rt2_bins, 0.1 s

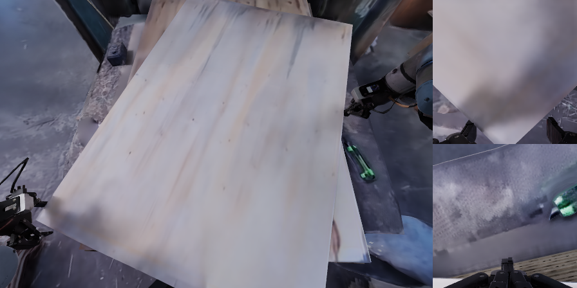R 780 -470 94, 5 16 -99, -95 31 0, 0. L 379 537 84, 0 0 -100, -89 -46 0, 87. Camera 398 8 665, 39 2 -92, 3 -100 -1

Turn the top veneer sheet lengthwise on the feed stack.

0 129 128 129 128 127 130 255 124 125 128 128 128 130 1
